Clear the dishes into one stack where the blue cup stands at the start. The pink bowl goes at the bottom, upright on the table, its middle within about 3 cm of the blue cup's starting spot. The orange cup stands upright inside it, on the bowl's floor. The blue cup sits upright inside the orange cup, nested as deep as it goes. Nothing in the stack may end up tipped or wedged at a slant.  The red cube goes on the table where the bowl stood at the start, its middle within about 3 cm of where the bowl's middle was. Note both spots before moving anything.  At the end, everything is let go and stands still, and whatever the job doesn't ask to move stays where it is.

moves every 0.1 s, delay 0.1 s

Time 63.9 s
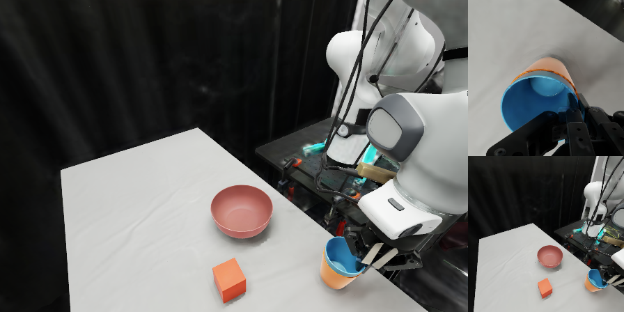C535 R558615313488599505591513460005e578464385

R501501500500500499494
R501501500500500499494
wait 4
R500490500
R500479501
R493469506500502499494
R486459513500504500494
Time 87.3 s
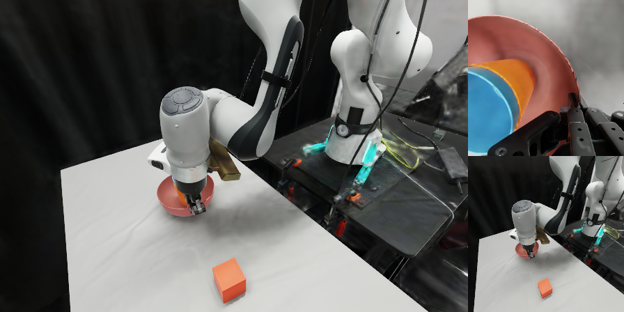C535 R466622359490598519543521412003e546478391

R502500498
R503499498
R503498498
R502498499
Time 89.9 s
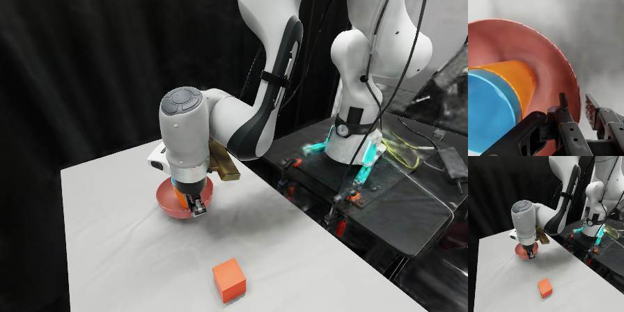C535 R467622359491598518543521412024e546478391

hold
R500489500
R499478501
R499465501
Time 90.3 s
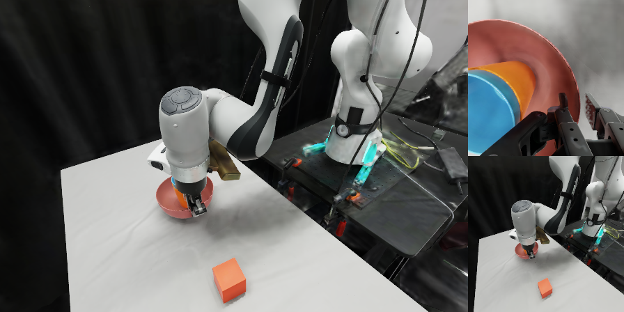C535 R467620359491598518544520412024e547476392

R500455501
R501450500
R503449500
R509463489498500500540
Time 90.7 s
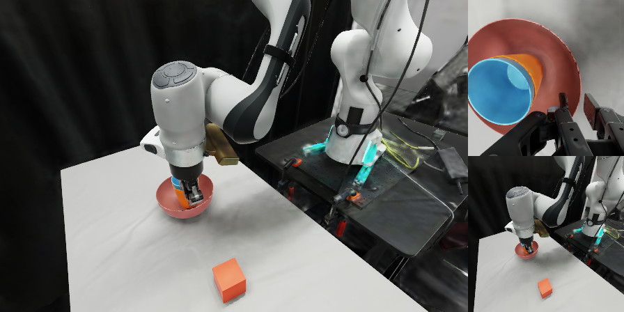C535 R467607358491598519544520412024e552472395

R515477479496501499540
R520494469495501498540
R522505463496500498540
R522511461496500498530
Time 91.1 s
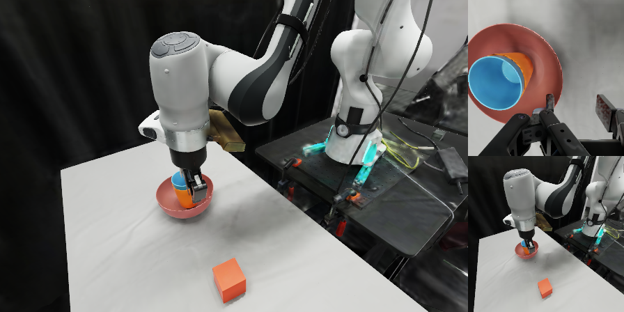C535 R472601351493599514544516412061e556468396

R521513460496501499518
R519515458496502499506
R517517457496503499500
R516519455495503499500
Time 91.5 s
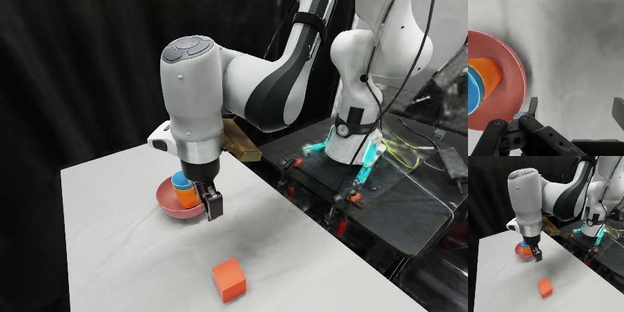C535 R482602339497599510546510412080e558468394

R514520454495503500500
R512521453495503500500
R511521454495503500500
R504518462496503500500
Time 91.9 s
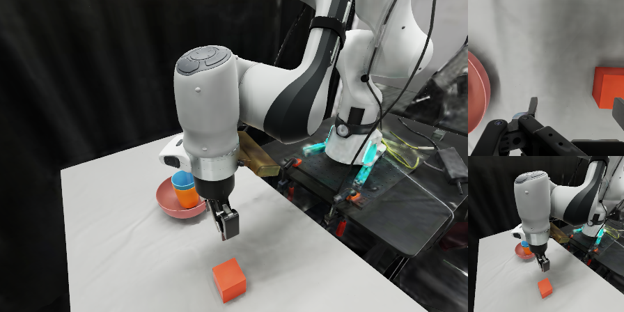C535 R488605329499600506547505412080e558469391

R501517465496503500500
R499517468497504501500
R498516470497504501500
R498516471497504501500
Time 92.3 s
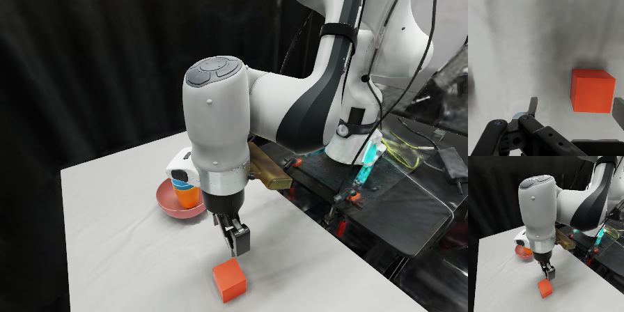C535 R492607322500600502546502411080e557471389

R496515475498503501500
R494516479498503501500
R493517481498503501500
R493518482498504501500
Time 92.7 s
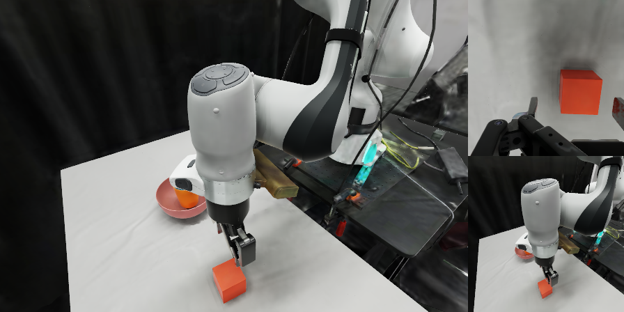C535 R494609320501600501547501412080e557472388

R493519482498503501500
R493519481499503501500
R493518481499503501500
R492516483499504501500
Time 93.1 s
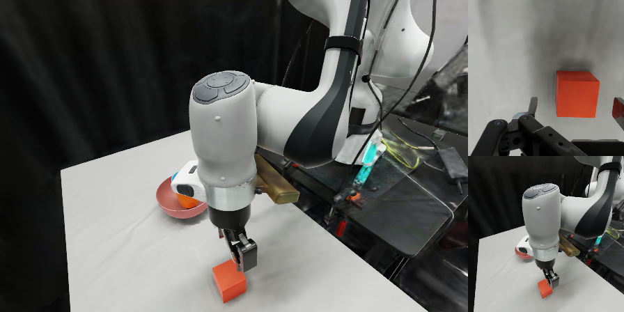C535 R494611318501600501547500412080e556473387

R492514484499504501500
R491512486499504501500
R491511487499503502500
R491510487499503502500
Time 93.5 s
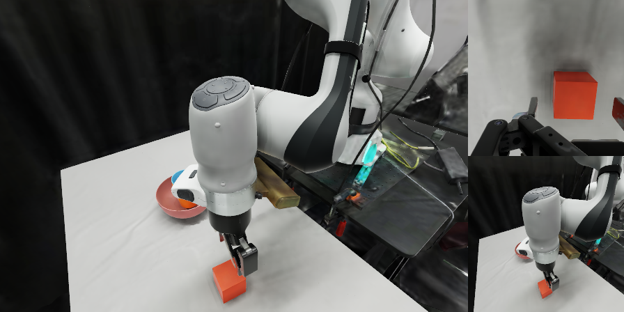C535 R494612317501600501546500411080e555474386

R491510487499503502500
R492510489
R493509493
R495505498
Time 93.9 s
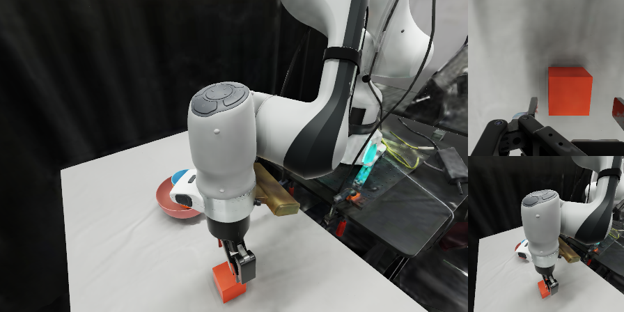C535 R493614314501600499544499410080e554476384

R496501501
R497498503
R499496503
R500496503
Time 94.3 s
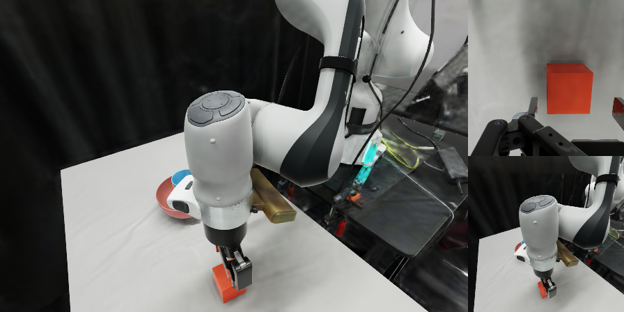C535 R492615313500600499544499410080e553477383

R501497503
R501497503
R501497503
R501497504
R501497504
R502497503
R502497503
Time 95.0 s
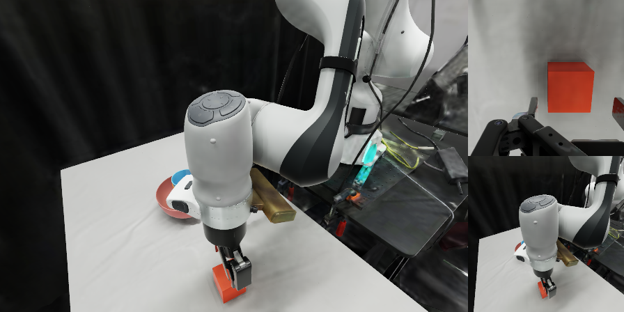C535 R492615314500600500544500410080e553477383

R503498503
R503499503
R503500503
R503500502
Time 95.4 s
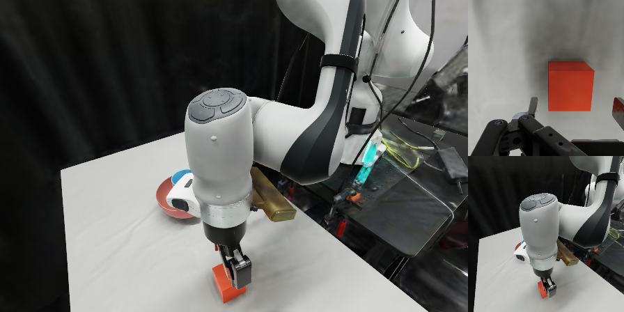C535 R492614314499600500544500410080e553476383

R502500501
hold
hold
hold
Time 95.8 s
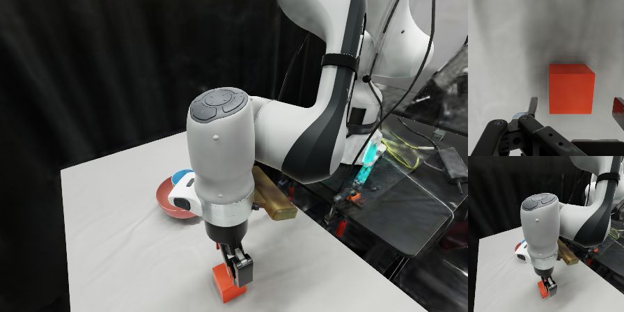C535 R493614314500600500544500410080e553476383

hold
R500508500
R500515500
R500526501
R499535499
R498539498
R497539496
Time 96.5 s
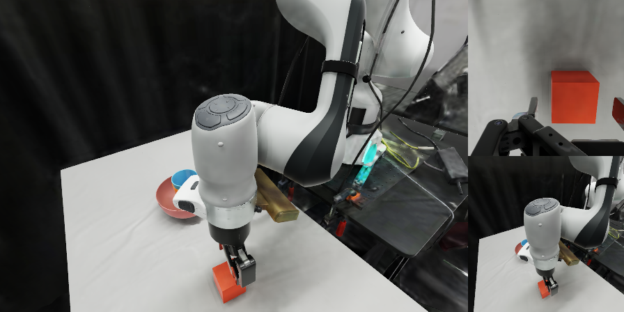C535 R494619316500600501544501410080e553477383

R495530495
R494521494
R493513493
R492509493
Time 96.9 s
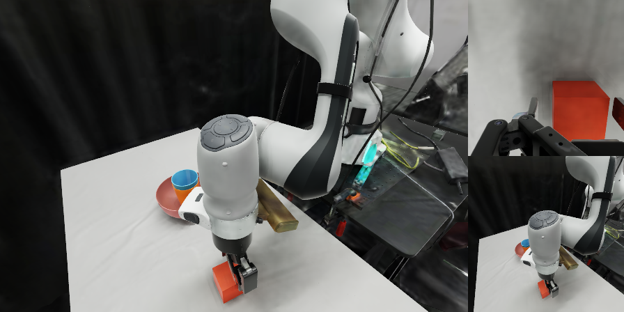C535 R495624317500600501544501410080e551480381

R492509493
R493509493
R494509494499500500460
R496507496500500500460
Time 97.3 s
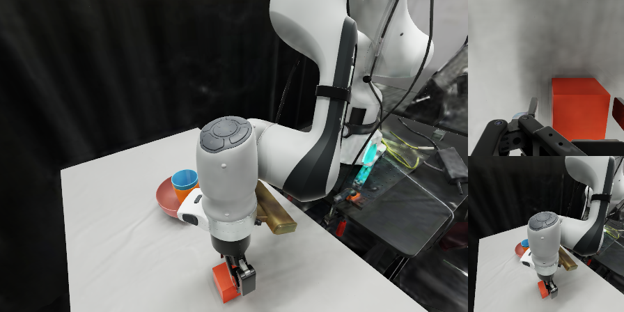C535 R494626316500600500544500410079e550481380

R498504498500500500460
R499500499500500500460
R500499501500500500460
R501499501500500500460
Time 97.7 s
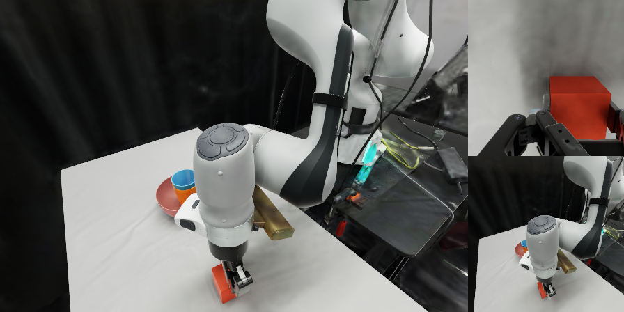C535 R493627315500600500544500410055e549483379

R501499501500500500460
R501499501
R501499501
R501499501
R501499501
R501487502
R501476503
R504469515
R506463527
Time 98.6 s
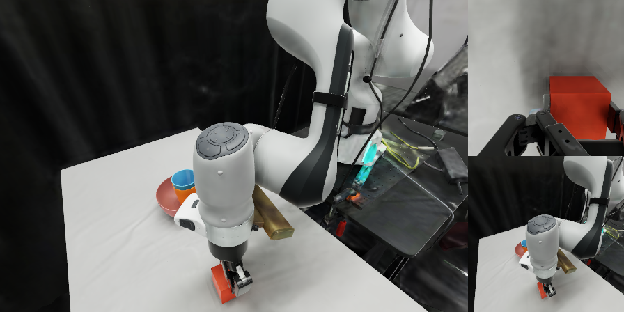C535 R492625314499600499544500410055e550481380

R511468542
R516475554
R519481560
R519485561
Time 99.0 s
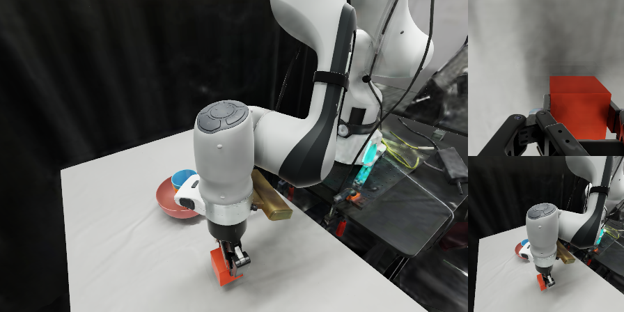C535 R493620326499600501542501409055e553475386

R519487559
R519487557
R519486556
R519486555
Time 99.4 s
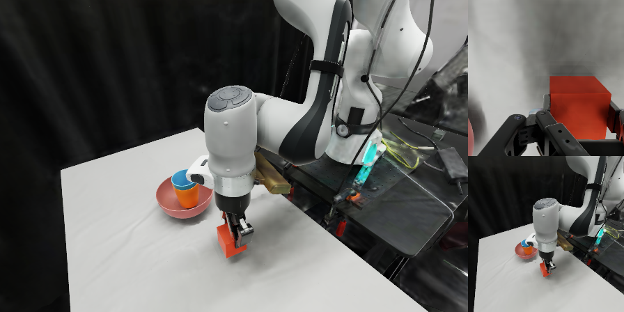C535 R495620340499600501543502410055e555471392

R518486555
R517487551
R515487541
R514495530
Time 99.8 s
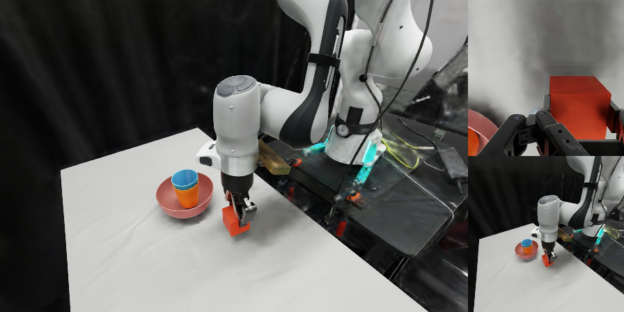C535 R498620354499600502543502410055e557467397

R512501520
R511505515
R509506512
R506507509
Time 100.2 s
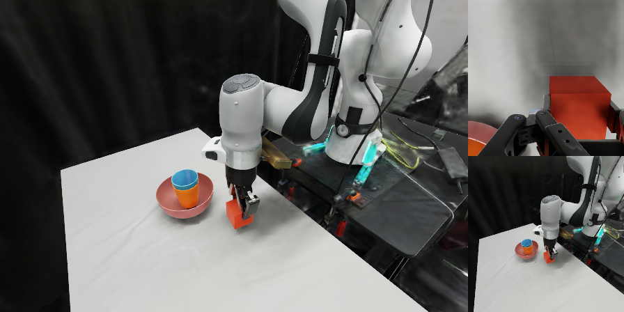C535 R500622358499600501543501410055e558467398

R504509507
R502510505
R502508505
R502508505
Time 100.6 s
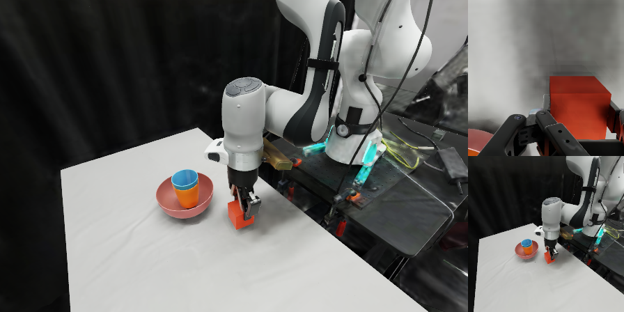C535 R501624358499600501543501410055e557467398

R501508504
R501507503
R500505503
R500503503
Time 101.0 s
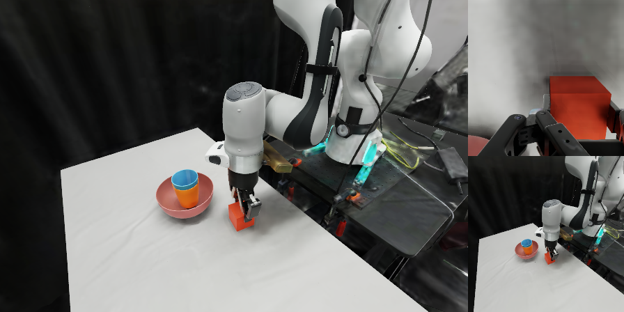C535 R501626359499600500542501409055e555468397

R500501503
R499500503
R499500503
R500500502
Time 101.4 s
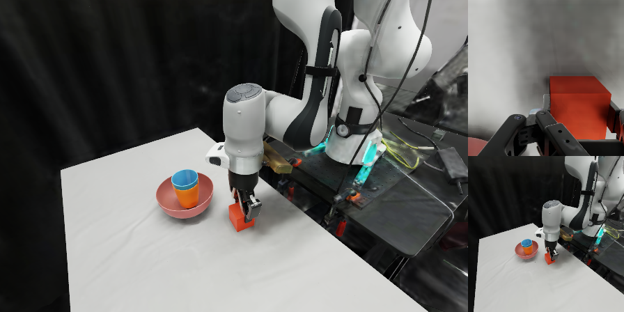C535 R501626359499600500544501410055e555469397

hold
hold
hold
R502500500
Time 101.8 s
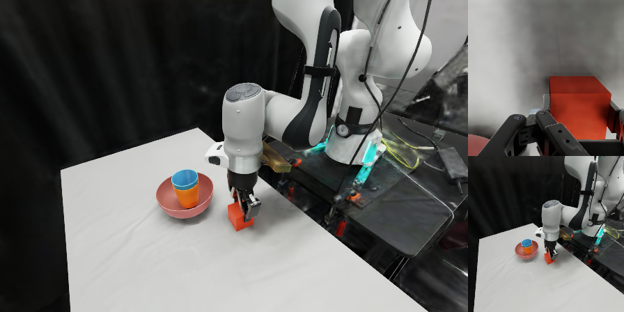C535 R500626360499600500544501410055e555469397

R502500500
R502500499
R502500499
R502500499
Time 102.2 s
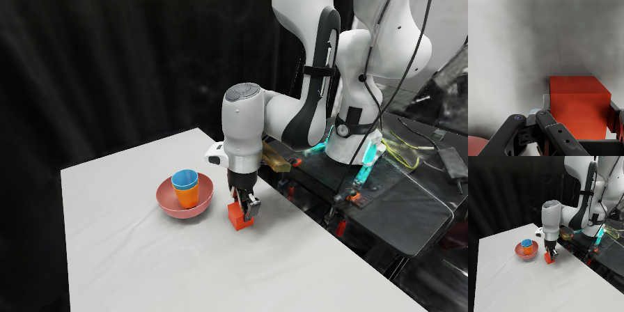C535 R501626360499600500544500410055e555469397

R502499499
hold
hold
hold
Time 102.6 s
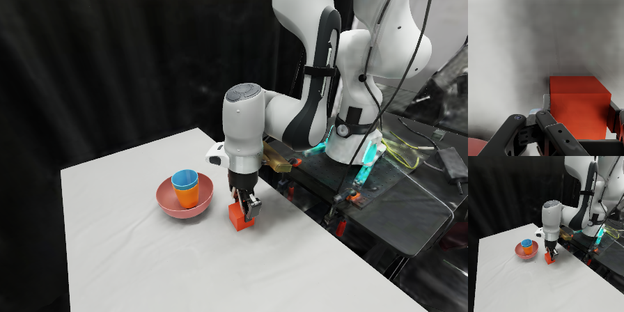C535 R501627359500600500544500410055e555469397

hold
hold
R500499500500500500521
R500499500500500500521
R500499500500500500521
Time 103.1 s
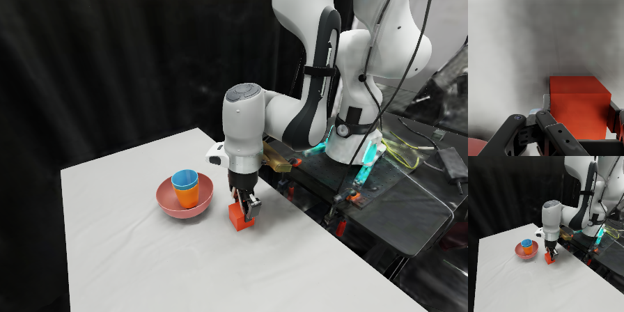C535 R501627359500600500544500410059e555469397

R500499500500500500516
hold
hold
hold
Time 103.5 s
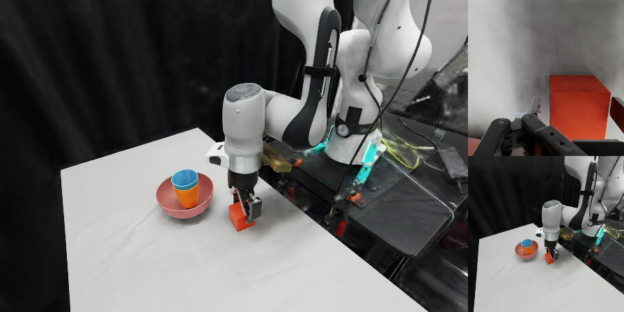C535 R501626359499600499544500410075e556468398

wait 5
R500490500
R500480500
R500468500500500500511
R501458502501500499511
R503452503501500499511
R504450504
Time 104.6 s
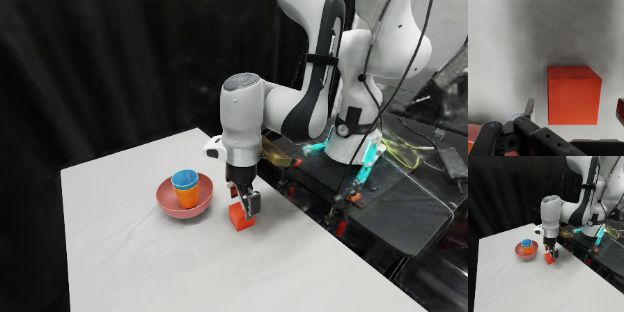C535 R500618358500600499544499410087e560465400

R505456505
R506463506
R506476505
R506487505
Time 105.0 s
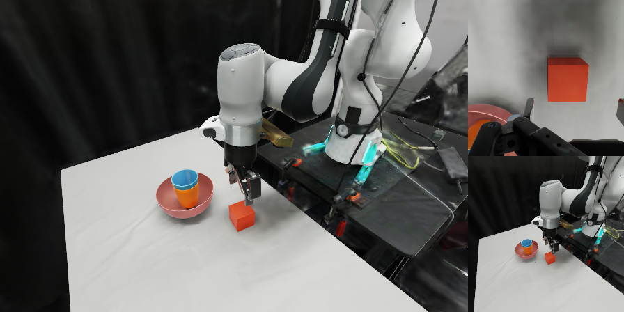C535 R500606359499600499544499410087e568460405

R505495504
R504499504
R503499503
R502498502
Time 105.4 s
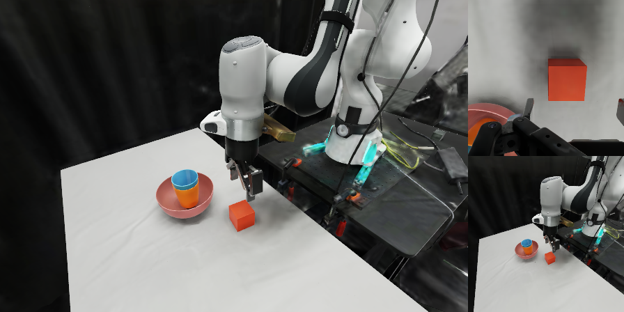C535 R501606359500600499544499410087e570459406

R502498502
R501498501
R500498501
R500498500
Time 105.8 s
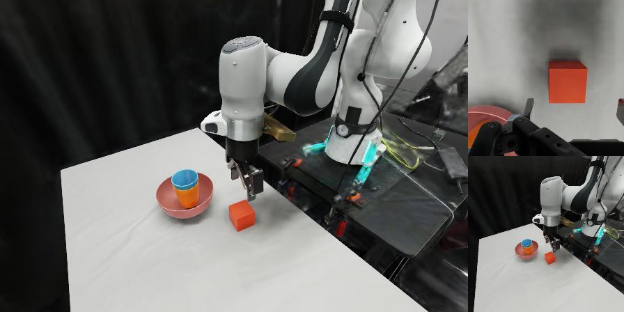C535 R501605360500600500544500410087e570459406

hold
hold
hold
hold
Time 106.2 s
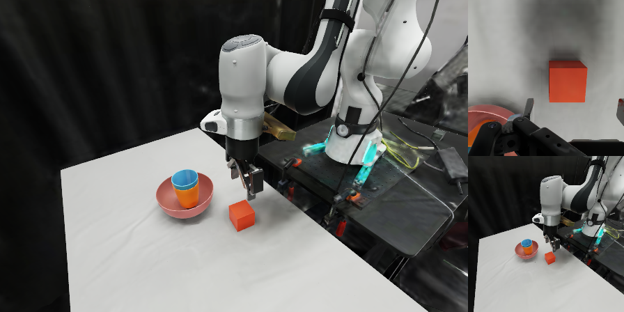C535 R501605360500600500544500410087e571459406

hold
hold
hold
hold
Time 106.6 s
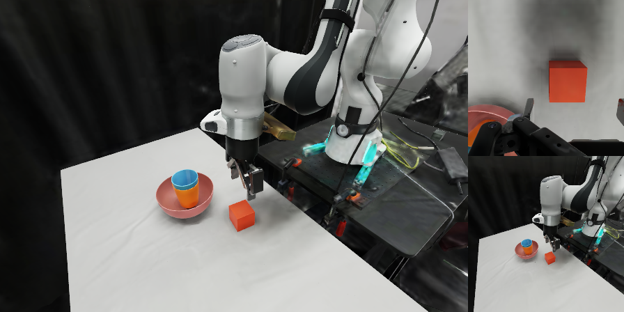C535 R501605360500600500544500410087e571459406

hold
hold
hold
hold
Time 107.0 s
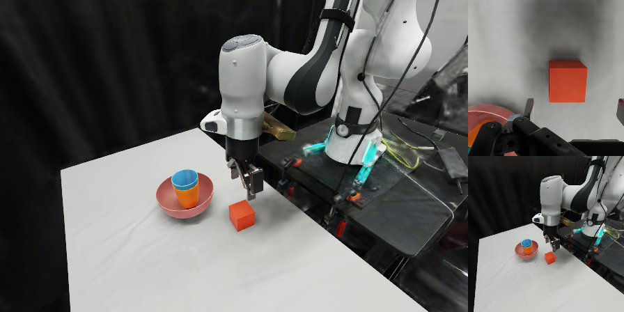C535 R501605360500600500544500410087e571459406

hold
hold
hold
hold
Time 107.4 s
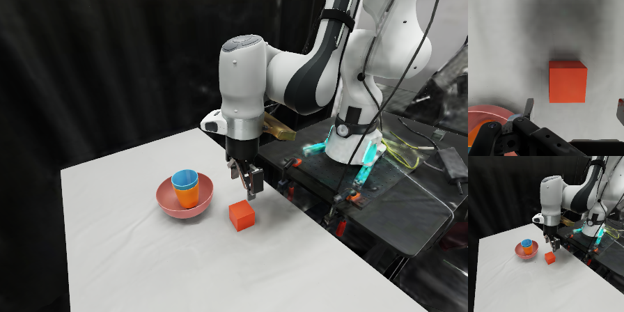C535 R501605360500600500544500410087e571459406

done
